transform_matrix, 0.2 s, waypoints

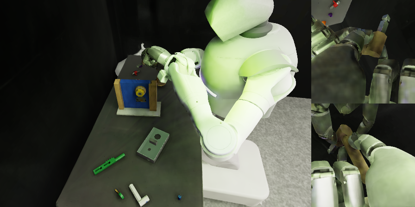R 433 -42 342, 59 62 53, -62 -7 78, 12, tips -46 -81 194, -45 -101 195, -29 -73 101, -9 -76 96, 11 -84 87. L 453 -22 345, 69 -33 -64, 56 -32 77, 19, tips -43 82 193, -44 111 194, -23 80 98, -2 81 92, 15 86 84. Camera 364 727 826, 4 -70 -72, -100 -5 0
right matrix: -0.517 -0.623 0.587 0.433 0.785 -0.071 0.616 -0.042 -0.342 0.779 0.526 0.342; gripper: 0.012; thumb: -0.046 -0.081 0.194; index: -0.045 -0.101 0.195; middle: -0.029 -0.073 0.101; ring: -0.009 -0.076 0.096; little: 0.011 -0.084 0.087
left matrix: 0.458 0.558 0.692 0.453 0.888 -0.319 -0.331 -0.022 0.037 0.766 -0.641 0.345; gripper: 0.019; thumb: -0.043 0.082 0.193; index: -0.044 0.111 0.194; middle: -0.023 0.080 0.098; ring: -0.002 0.081 0.092; little: 0.015 0.086 0.084

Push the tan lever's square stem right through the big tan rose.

right matrix: -0.511 -0.625 0.591 0.434 0.793 -0.077 0.604 -0.042 -0.332 0.777 0.534 0.342; gripper: 0.038; thumb: -0.053 -0.068 0.200; index: -0.049 -0.111 0.198
left matrix: 0.454 0.556 0.696 0.454 0.890 -0.314 -0.330 -0.021 0.035 0.770 -0.638 0.346; gripper: 0.000
